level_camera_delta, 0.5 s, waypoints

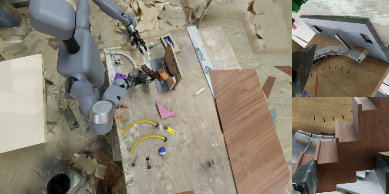R 62 937 431, 79 43 44, 55 -15 -82, 60. L -1 1012 692, 50 52 -70, 42 56 71, 79. Camera 1088, 1 96 26, 100 -1 0

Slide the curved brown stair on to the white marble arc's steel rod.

R516544479524532491459 L500500500500500500501
